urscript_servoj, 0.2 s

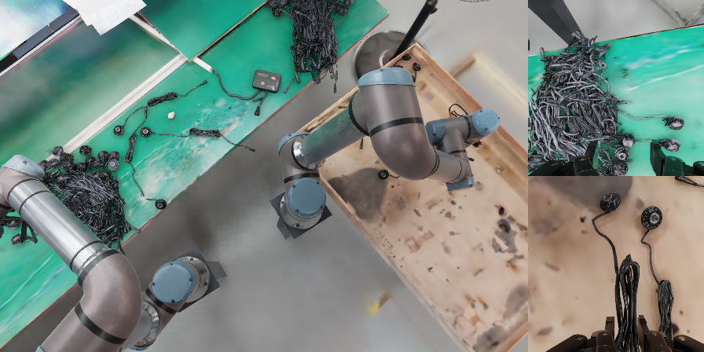R joints -24 -66 113 -137 -90 -3, -94 -778 154, 0 0 -100, 94 -35 0, 26. L joints 110 -90 102 -101 -89 20, 408 519 396, -1 0 -100, 0 100 0, 56. Camera -97 -16 1508, 19 -12 -97, -53 -85 0
servoj([-0.4170, -1.1489, 1.9744, -2.3869, -1.5654, -0.0486]) # right
rq_move(180) # right
servoj([1.9136, -1.5713, 1.7824, -1.7683, -1.5612, 0.3505]) # left
rq_move(91) # left

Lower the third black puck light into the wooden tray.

servoj([-0.4096, -0.9429, 1.8326, -2.4508, -1.5653, -0.0416]) # right
rq_move(255) # right
rq_move(93) # left
